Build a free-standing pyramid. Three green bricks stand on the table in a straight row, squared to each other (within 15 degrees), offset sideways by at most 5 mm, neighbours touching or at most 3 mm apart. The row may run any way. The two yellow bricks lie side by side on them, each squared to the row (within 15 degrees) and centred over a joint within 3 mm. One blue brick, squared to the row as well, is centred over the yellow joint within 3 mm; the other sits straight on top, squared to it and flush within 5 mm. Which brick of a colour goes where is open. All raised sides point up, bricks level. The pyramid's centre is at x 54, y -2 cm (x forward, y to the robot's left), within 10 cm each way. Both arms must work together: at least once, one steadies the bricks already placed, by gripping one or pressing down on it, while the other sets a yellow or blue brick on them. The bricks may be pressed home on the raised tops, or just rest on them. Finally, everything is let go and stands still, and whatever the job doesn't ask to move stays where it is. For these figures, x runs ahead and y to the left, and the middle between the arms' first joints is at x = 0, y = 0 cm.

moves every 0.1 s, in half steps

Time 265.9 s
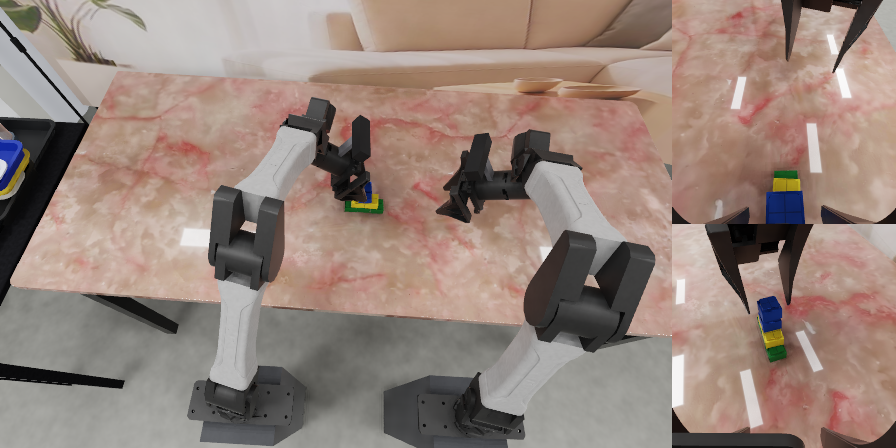C562 R558672357427561531538498592063 L518679366583556493496494400063

hold
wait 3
L498456500510500498500
L494414500520498495500
L470406501520492495500
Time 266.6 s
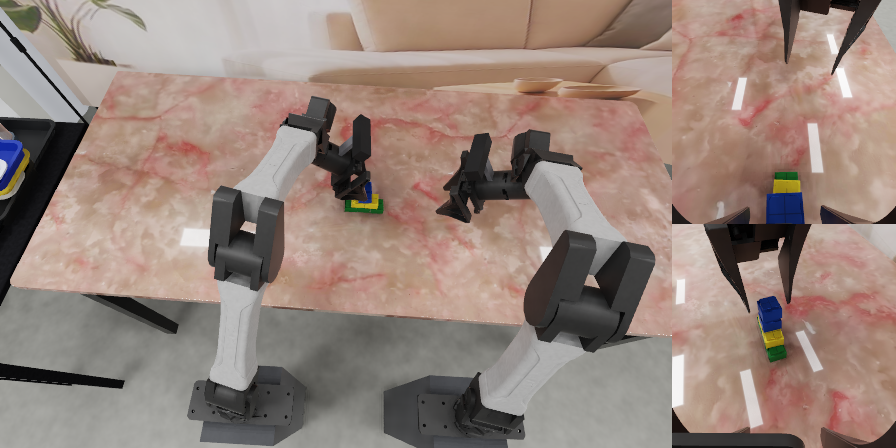C562 R558672357427561531538498592063 L518676366583556494495497400062

L448404502518488495500
L438428499512486497500
L432462499504484498500
L450488492498488500500
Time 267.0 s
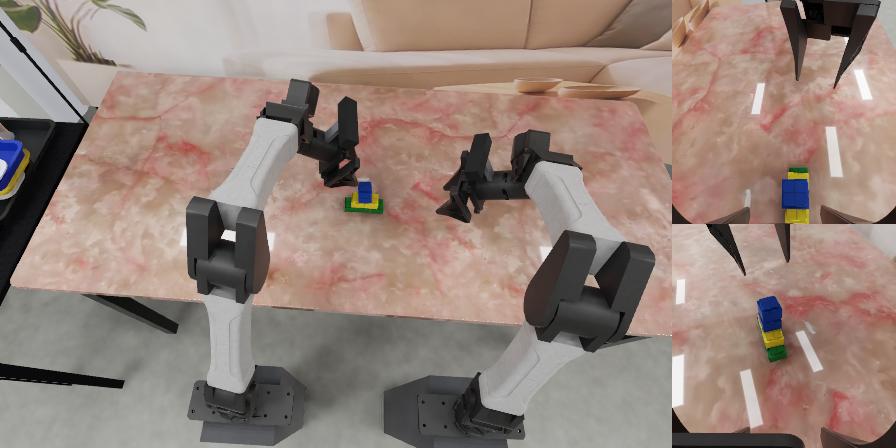C562 R558672357427561531538498592063 L511665368584554503501504400062

L461496490496492500500
L467490489498492500500
L465486490500492500500
L463484490500492500500
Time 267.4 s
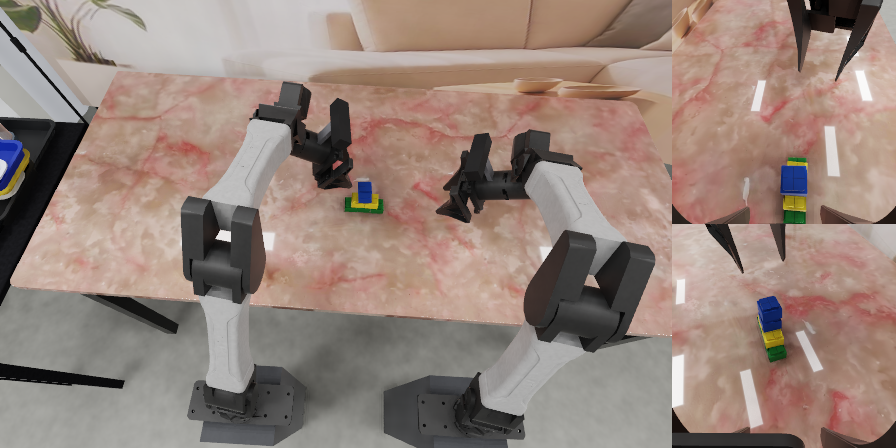C562 R558672357427561531538498592063 L508666368584554504504503400062

L464482492502492500500
L467482489502492500500
L467484489500492500500
L470484491500492500500
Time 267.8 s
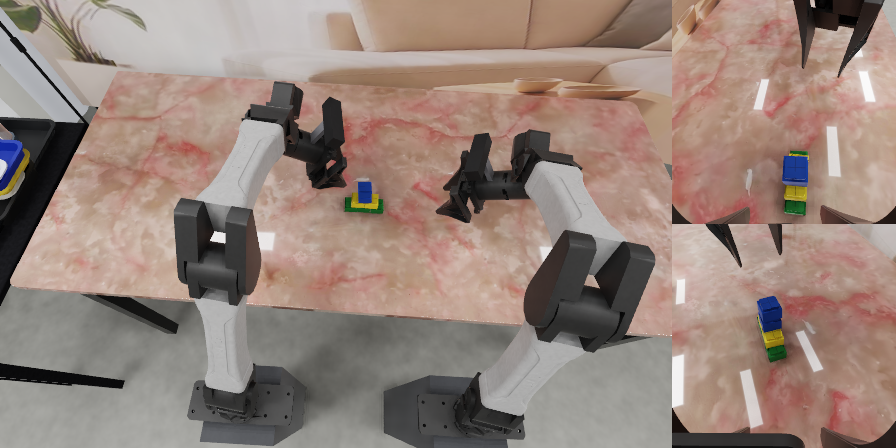C562 R558672357427561531538498592063 L505666368584554506506502400062

L474484491502494500500
L479484489
L483486489
L485486489
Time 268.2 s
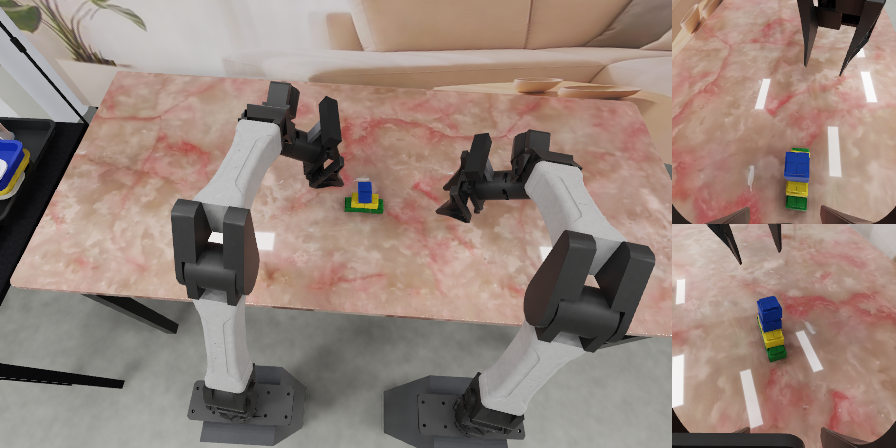C562 R558672357427561531538498592063 L503666368584555507507502400062

L485486489
L488486495
L492490498
hold
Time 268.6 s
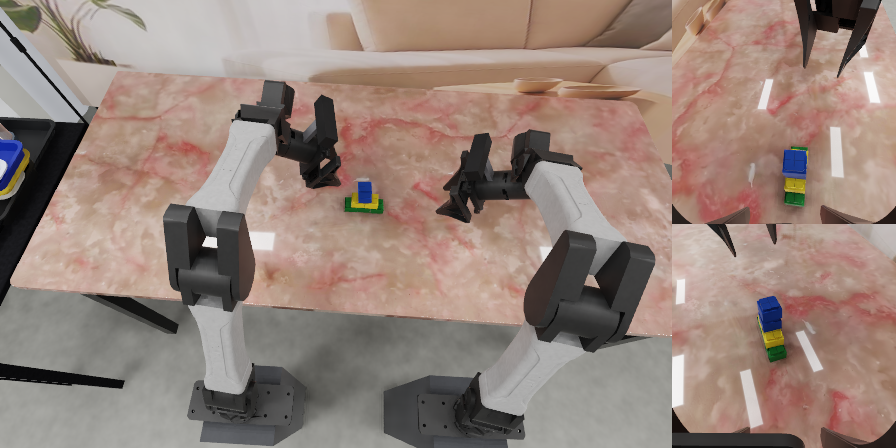C562 R558672357427561531538498592063 L502663367584554509508504400062

L500506498
L500506500
hold
hold
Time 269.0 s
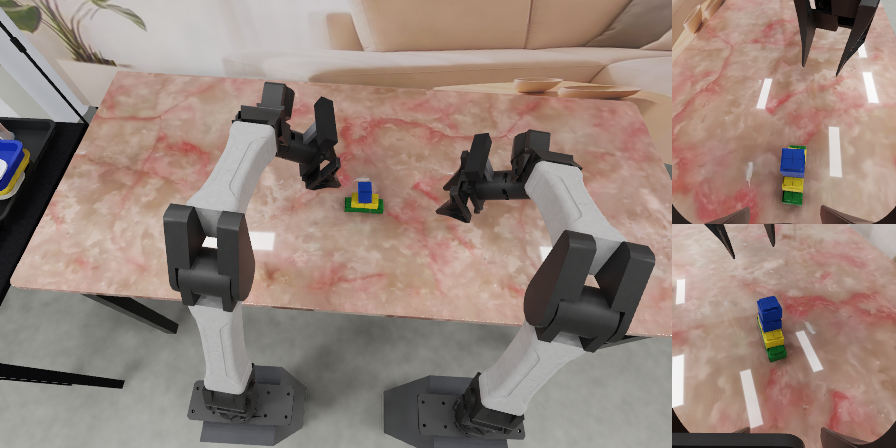C562 R558672357427561531538498592063 L502664366583554508508503400062

hold
hold
hold
hold
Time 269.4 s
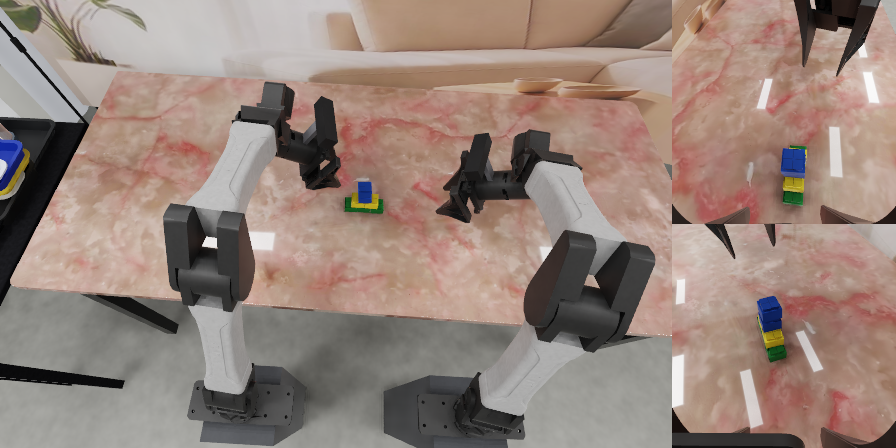C562 R558672357427561531538498592063 L502664366583554509508503400062

hold
hold
hold
hold
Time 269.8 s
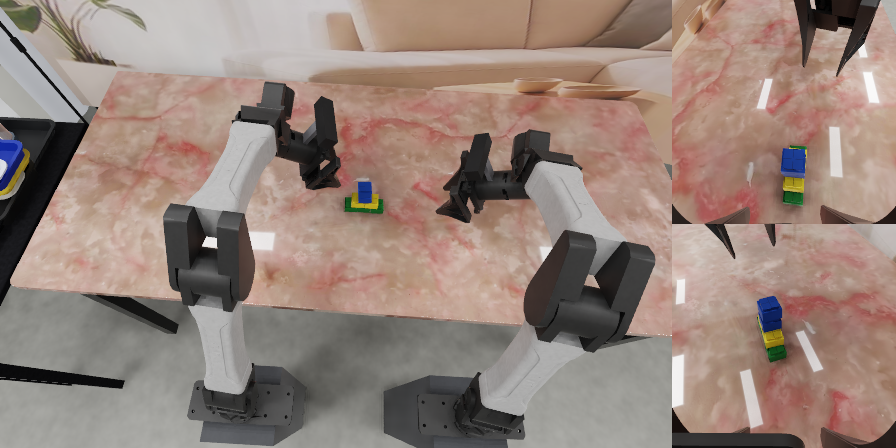C562 R558672357427561531538498592063 L502664366583554509508503400062

hold
hold
hold
hold
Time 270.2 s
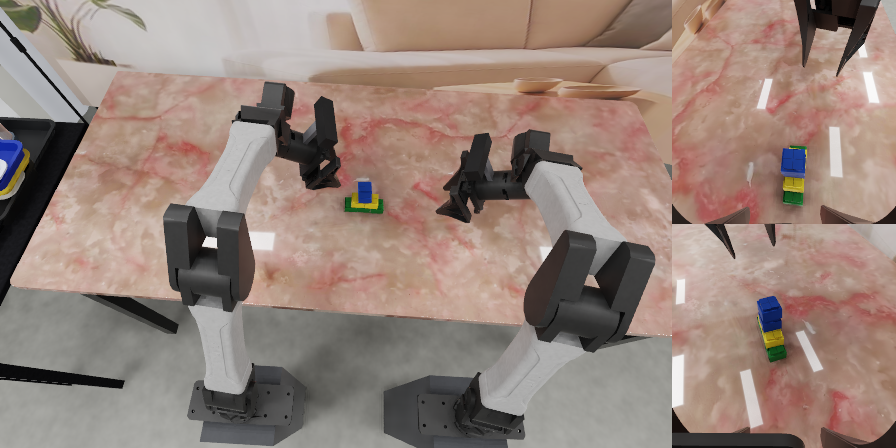C562 R558672357427561531538498592063 L502664366583554509508503400062

done
